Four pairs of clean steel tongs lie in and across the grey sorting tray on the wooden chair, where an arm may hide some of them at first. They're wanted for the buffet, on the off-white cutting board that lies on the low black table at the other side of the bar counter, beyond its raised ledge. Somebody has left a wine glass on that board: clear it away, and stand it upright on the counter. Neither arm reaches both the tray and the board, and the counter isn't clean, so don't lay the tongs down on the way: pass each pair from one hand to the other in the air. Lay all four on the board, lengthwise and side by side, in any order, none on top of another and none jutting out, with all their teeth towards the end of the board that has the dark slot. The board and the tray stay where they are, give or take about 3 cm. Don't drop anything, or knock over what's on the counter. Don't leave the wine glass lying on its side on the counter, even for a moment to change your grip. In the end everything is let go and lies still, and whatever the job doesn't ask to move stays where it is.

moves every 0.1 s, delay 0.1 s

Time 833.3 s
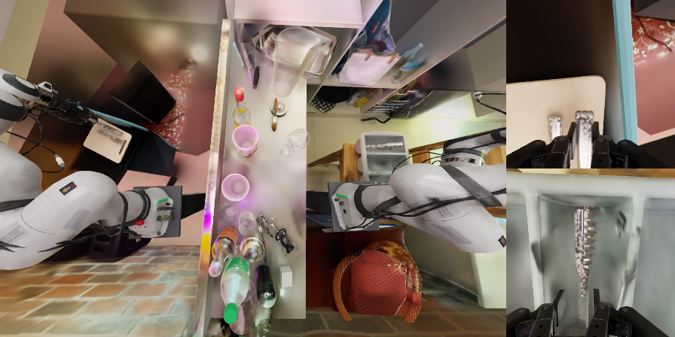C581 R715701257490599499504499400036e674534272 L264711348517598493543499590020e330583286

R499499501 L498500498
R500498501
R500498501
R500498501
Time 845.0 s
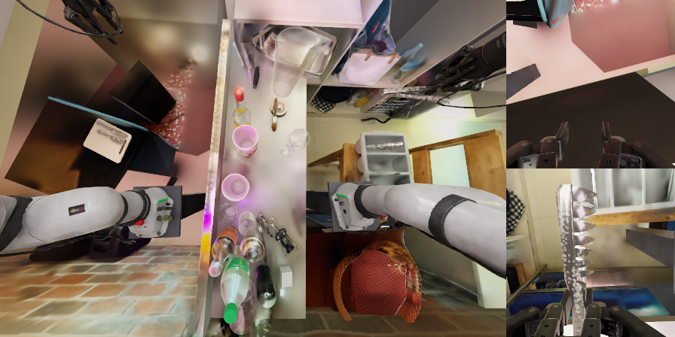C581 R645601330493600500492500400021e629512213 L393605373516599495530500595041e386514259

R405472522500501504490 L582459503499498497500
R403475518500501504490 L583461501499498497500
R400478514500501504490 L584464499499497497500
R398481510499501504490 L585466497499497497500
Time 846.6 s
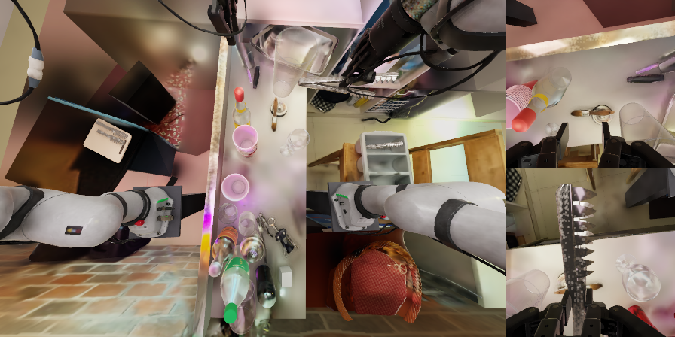C581 R570592326495600504484504401021e623512214 L494584349516599497519500598041e405515258

R472502507496498507490 L582504477500498498500
R472502507497498506490 L579506476499498498500
R477503507497498505490 L569505480499498498500
R483504505497497503490 L561505484499498498500e529519519
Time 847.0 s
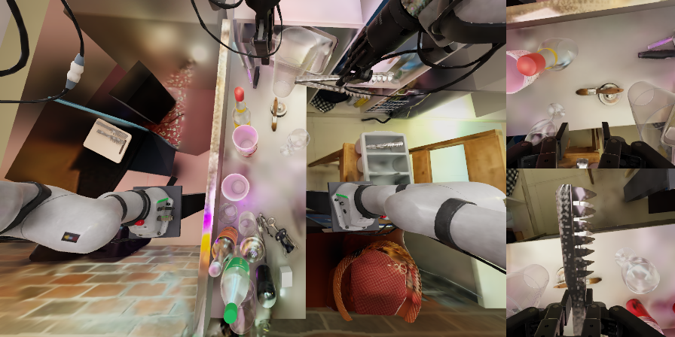C581 R566591327492600504484502401021e623512215 L516586336516599498516500599041e412518261

R491505503497498502490 L547503493499498497500
R497504502 L536502500
R501502500 L522500508
R503500499 L513498513
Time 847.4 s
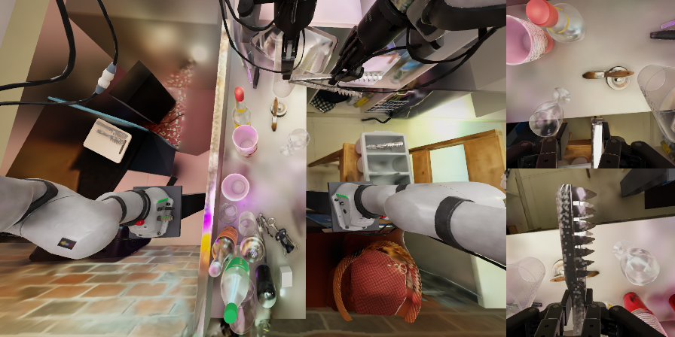C581 R562593328489599501485499401021e622511220 L529588329517599497515500599041e417521263

R504498498 L509498515
R504498498 L507497515
R504498498 L508498513
R504498498 L508498513
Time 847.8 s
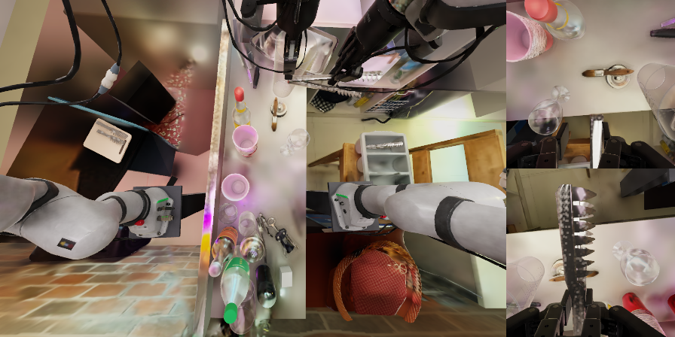C581 R562593328489599500486499401021e622510220 L530588329517598497515500599041e418521263

R503498498 L508499511
R503498498 L506498508
R503499497 L504497504
R502500497 L502496500
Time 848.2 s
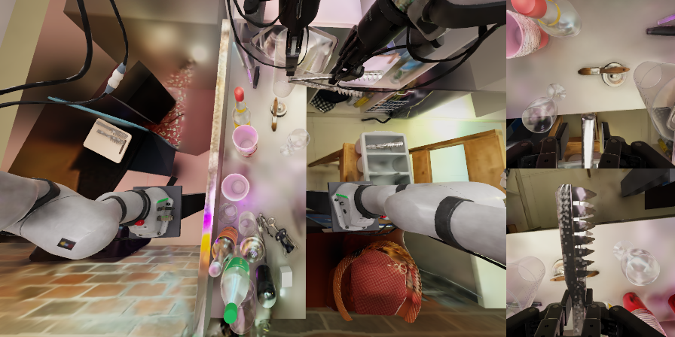C581 R562592329489599501486499401021e622511220 L531589332519598497514500599041e419523265

R502501497 L499496497
R502502497 L497497496
R502502498 L497499496
R501502499 L497500497
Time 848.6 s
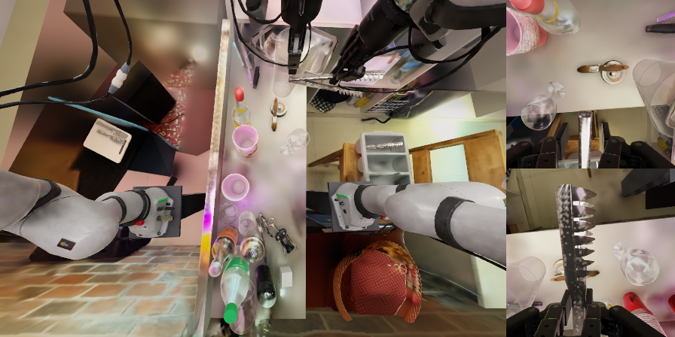C581 R563592328489599501486500401021e622511219 L532588333519598497514500599041e420524266

L497500498
L497500499
L497500499
L497500499
L497500499
L501505498
L505510498
L512521496
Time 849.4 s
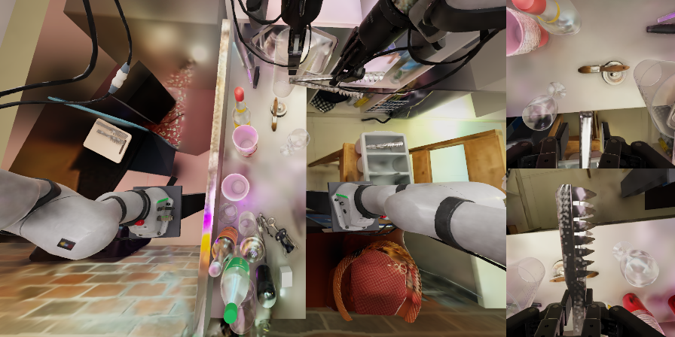C581 R563593328489599501486499401021e622511219 L532588332518598497514500599041e420524266

L519529496
L523531498
L524530500
L521525502
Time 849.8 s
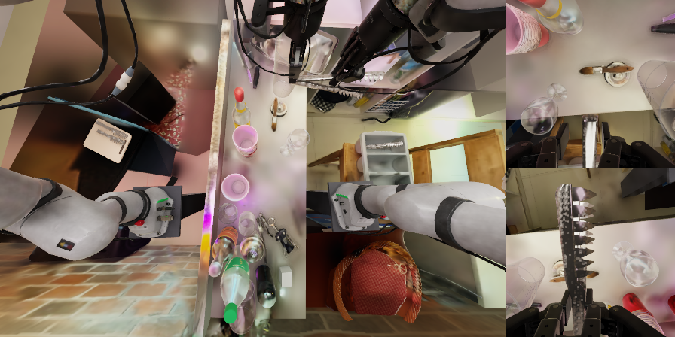C581 R563593328489599501486499401021e622511219 L534594330517599497514501599041e421525267

L517519503
L513512504
L511507504
L510505504
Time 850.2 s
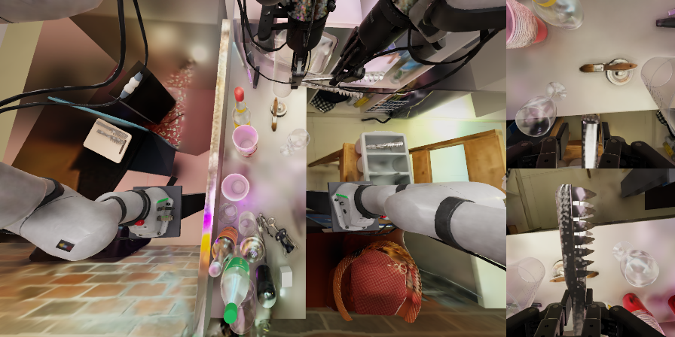C581 R563593328489599501486499401021e622511219 L537598330517599496515501599041e423526268

L509504504
L509504504
L509504504
L508504504
L506504503
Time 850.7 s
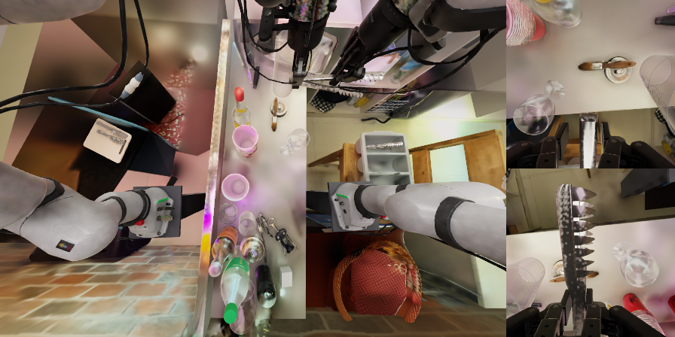C581 R563593328489599501486499401021e622511219 L538599330518598497514500599041e423527268

L504503503
L502500502
L500498502
L500497502
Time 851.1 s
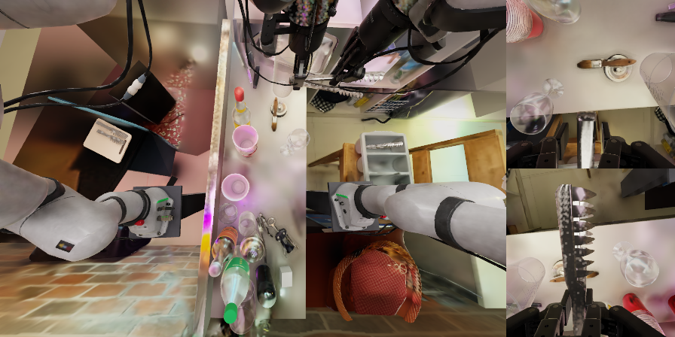C581 R563593328489599501486499401021e622511219 L539600330518598497514500599041e424527269

L500498501
hold
hold
hold
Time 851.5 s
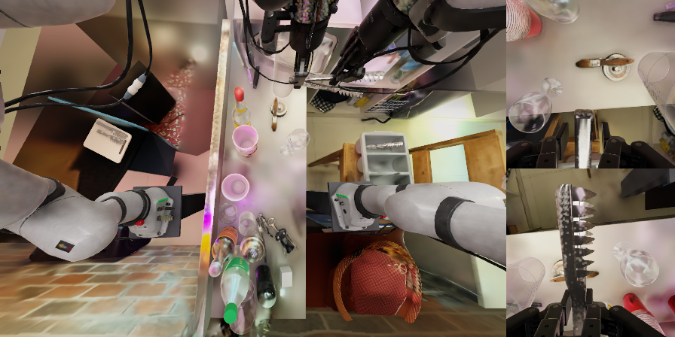C581 R563592328489599501486499401021e622511219 L540600331519598498514500599041e424527269

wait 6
L499499499499500501460
L499499500499500501460
L500499500500500501460
L501500500500500500475
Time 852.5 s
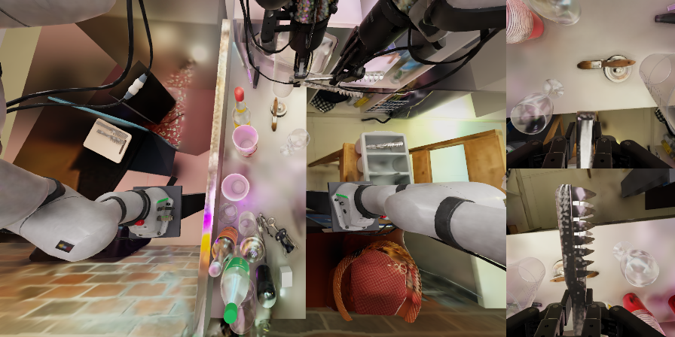C581 R563592328489599501486499401021e622511219 L539599331518598497514501599023e424528269

L501501500500500500479
L501501500500500500479
L501501500500500500479
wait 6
R499500500500500500526
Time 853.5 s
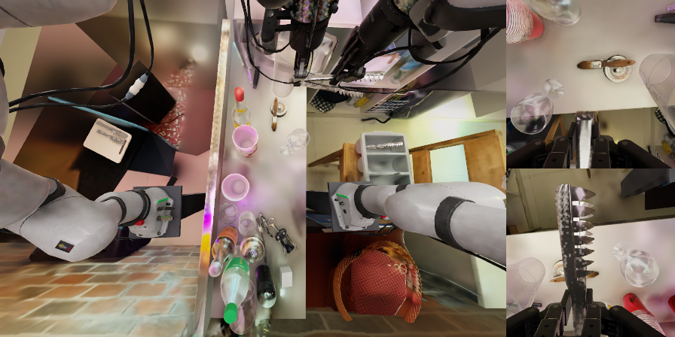C581 R563592328489599501486499401021e622511219 L539599331518598497514501599021e425528269

R499500500500500500526
R499500500500500500526
R500500500500500500518
R501501500500500500506 L500497501
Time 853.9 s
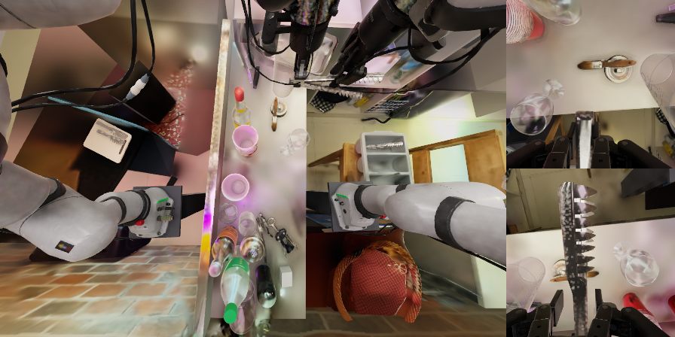C581 R563592328489599501486500401040e622511219 L539600330517598497515501599021e425528269

L499495502
L498495502
L498497501
L498498500
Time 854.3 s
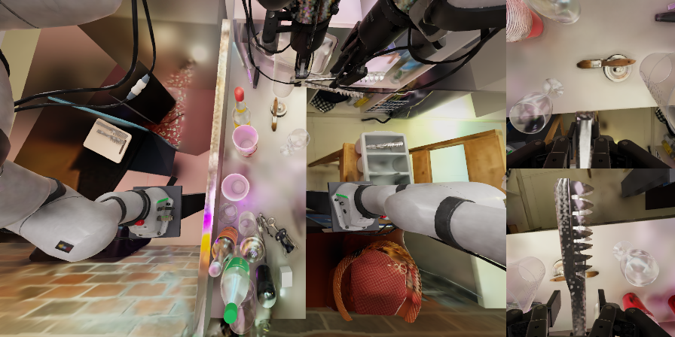C581 R563592328489599501486500401046e622511219 L540600331518598497514501599021e425528270

L498499499
L498499499
L498499499
L498499499
L498499499
R502493500 L498499499
R502486499 L498499499
R503469499 L498499499
R504453498 L498499499
R516438505 L498500499
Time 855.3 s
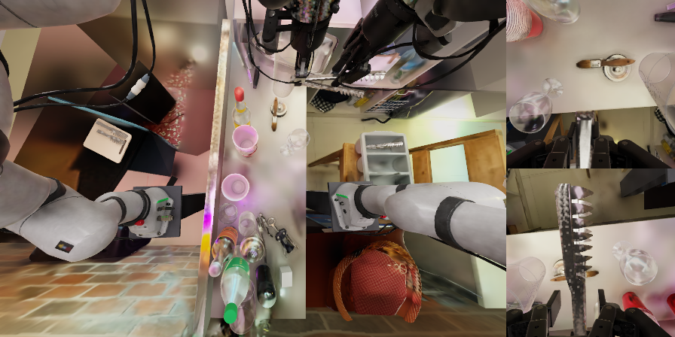C581 R563591328489599501485499401046e622511219 L540600331518598497514500599021e425528270

R528431512 L498501499
R551448526502498498500 L492498503
R568469536502497497500 L486496507
R579498538501497497500 L474489516
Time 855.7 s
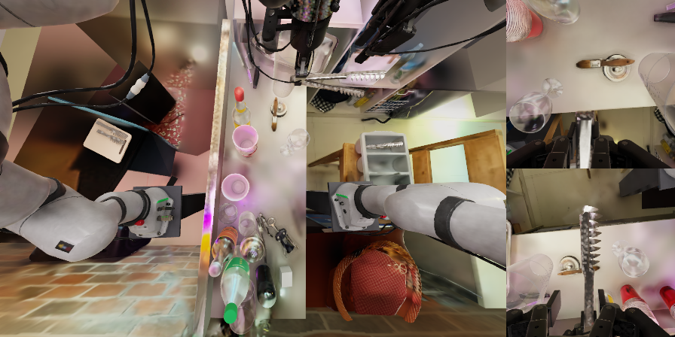C581 R570573332487599500486499401046e623511220 L539599331518598497514500599021e424528270

R582517536500497496500 L464484523500502500490
R580532531500497496500 L450478532500504499490
R578540527500496496500 L441475536499504499490
R576544523501496496489 L433475538498504499490
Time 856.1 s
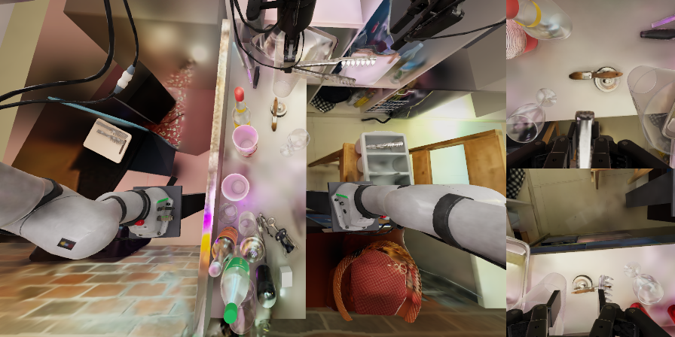C581 R595576342487599500488498401046e624510223 L529594340517599499514499599021e420526270

R576546519501496496489 L429476538498504499490
R576547515501497497489 L428479537498505498490
R576548512501497497500 L427482535499505498490
R576549508501497497500 L426486533499505497490
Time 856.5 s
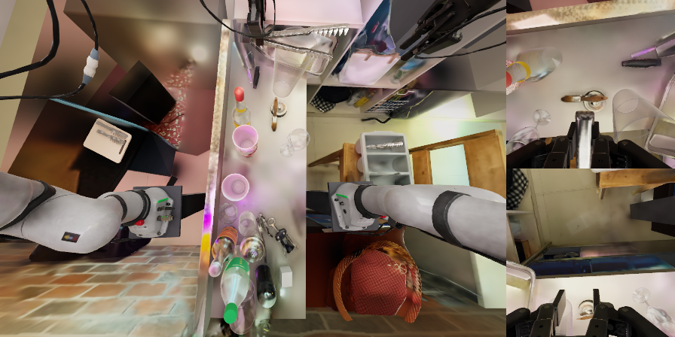C581 R614588347487599499491498400035e625509228 L509587353516599498515499599021e413522269

R576551505501496496500 L426489530499505497490
R575552500501496496500 L425492528498505497490
R574553496501496496500 L424495527498505498490
R572554492501496496500 L424498525499505498490
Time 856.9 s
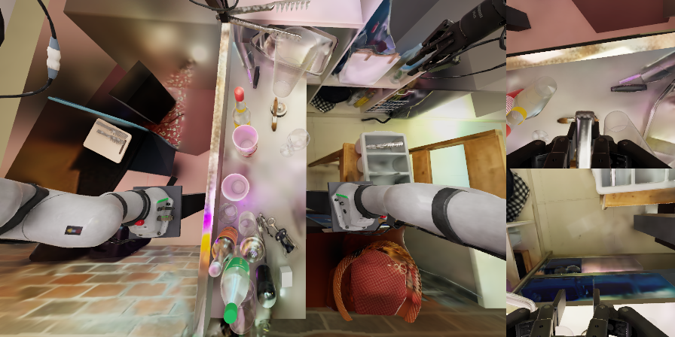C581 R640605349486599500493499400035e628509234 L482583366516599498518499598021e404519268

R572554489501496496500 L424501524499505497490
R570555485500496496500 L424505521499505497490
R569555482500496497500 L423508518499505497490
R568556480500496497500 L422513514499505497490
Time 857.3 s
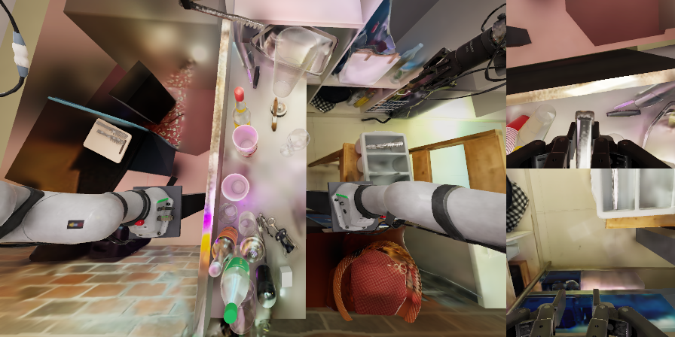C581 R661622345487599500495500400035e631509240 L456583375515599497521500598021e398518267

R567557479500496497500 L423516511499505496490
R565558478500496497500 L423520507499505496490
R562560478500496498500 L424522506499505496490
R558562479500496499500 L425525504500505496490
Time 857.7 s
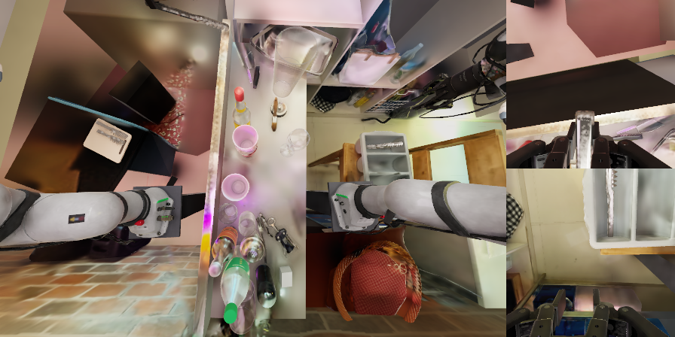C581 R681639337489599500497500400035e636510250 L429588380515599495523501597021e393517267

R556564479500497499500 L427527503501505496490
R553567478500497499500 L428530501501504496490
R551569478500497499500 L428532501502504496490
R547572478500497499500 L429534499502504496490
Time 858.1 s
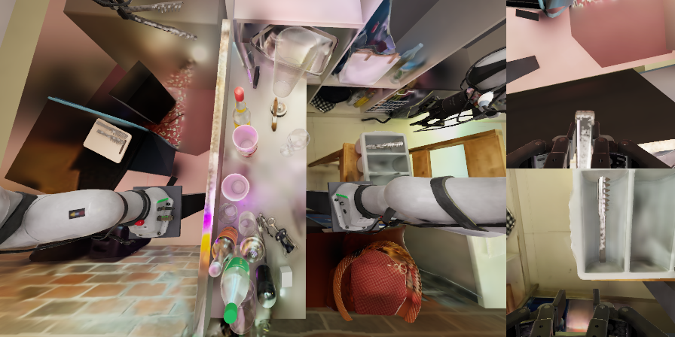C581 R698658328489599500499500400035e643515263 L403596381515599493526503596021e387517266

R545574478500497499500 L430536499503504496490
R537575482500497499500 L431538498503504496490
R529576486 L432541498503505496490
R518570495 L432543498502505497490
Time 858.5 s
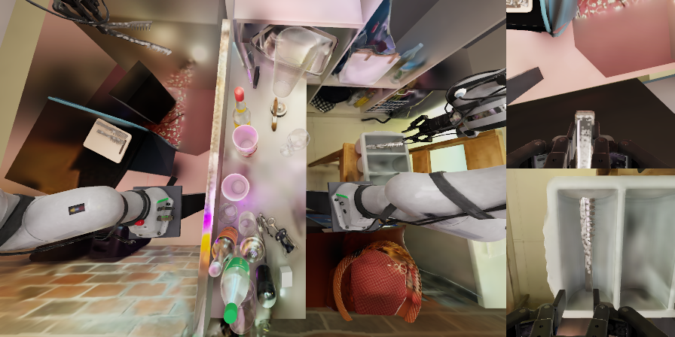C581 R710680318490599499501499400035e653524277 L378606378515599493528503596021e382517266

R509564501 L431545499502504497490
R503549507 L431546499502504497490
R501536511 L429547498502505497490
R501519512 L429547495502505497490
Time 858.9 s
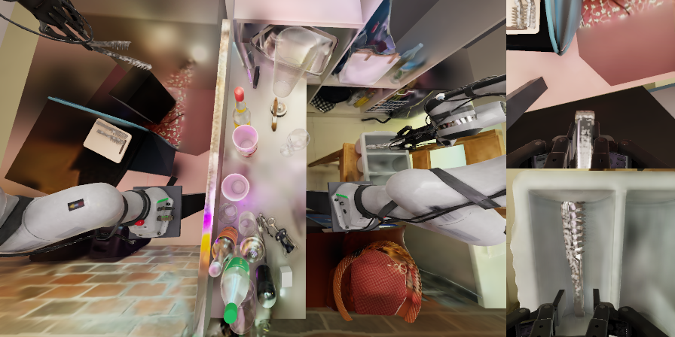C581 R713698315490599498502498400035e663536286 L355618374516598492530503595021e376519268

R502507511 L428547493503505498490e478518521
R502500510 L429547491503505498490e478519520
R501497509 L430547489503505498490
R500497508 L432547488502504498490
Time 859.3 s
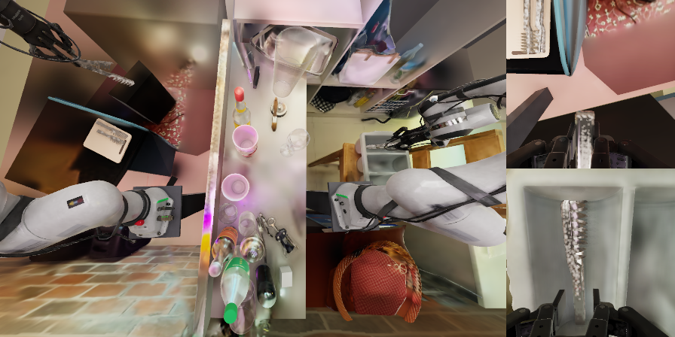C581 R713702316490599497502498400035e665539289 L331630368516598492533502594021e369523272

R500498507 L432547487502504498490
R500498506 L431547485503504498490
R500498504 L430547484503504498490
R500498502 L430548482503504498490
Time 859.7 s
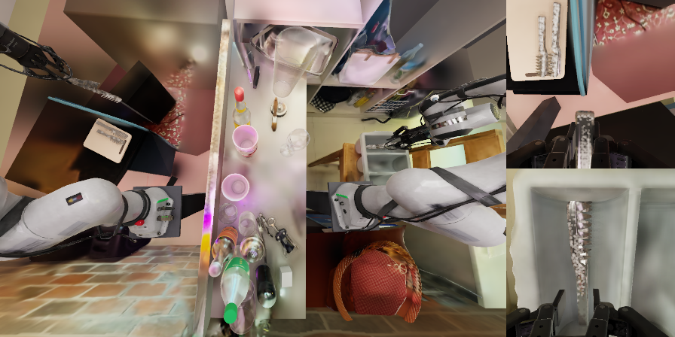C581 R713702317490599499503499400035e665539288 L310643358516598491535503594021e362527275

R499498501 L430548480503504498490
R499498500 L431548479503505499490
R499498500 L431548477503505499490
R499498500 L431548476503505499490
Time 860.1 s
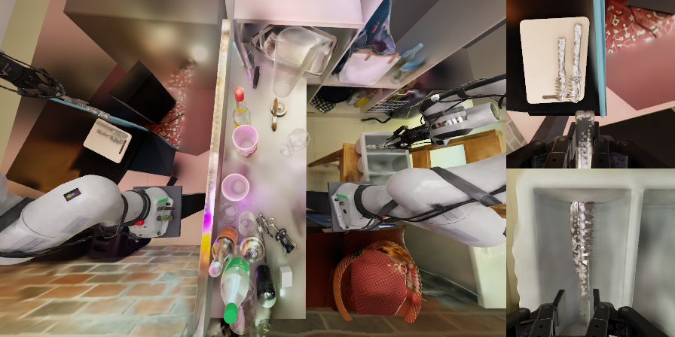C581 R713702318490599499503500400035e665539288 L292653348517598491537503593021e354533276

R499498500 L430548475503504499490
R499498500 L431551476503504499490
R499498500 L431555477503504499490
R499498499 L439566482503504499490
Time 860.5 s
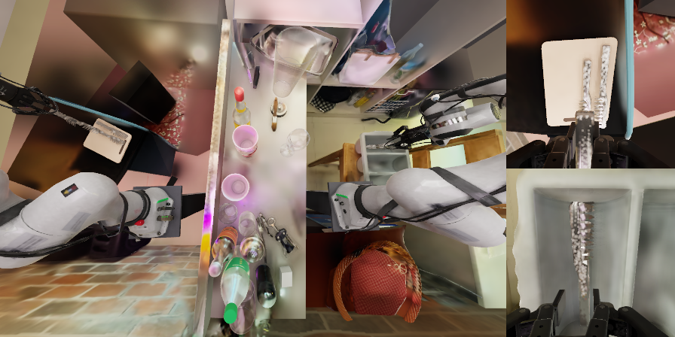C581 R713702318490599500503500400035e665539288 L269667334517598490539502592021e342543277

R499499499 L446576487503504500490
R498499499 L461587497503504500490
R498500498 L474593505503504500490
R498500498 L486586512503504500490
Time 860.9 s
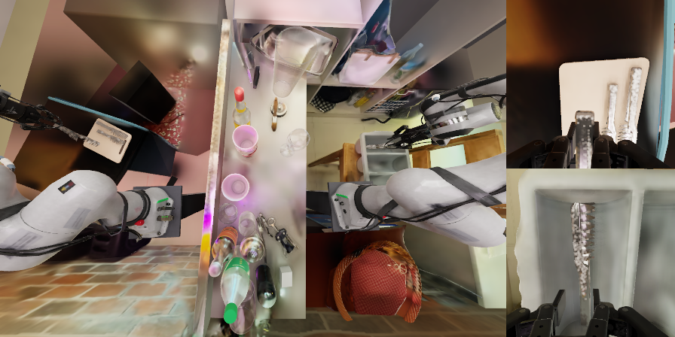C581 R714702318490600500503500400035e665539288 L255685325517598490540502591021e331558277

R498500498 L492577515503503500490
R498500498 L494559516503503499490
L495544516504502499490
L494527515504502500490
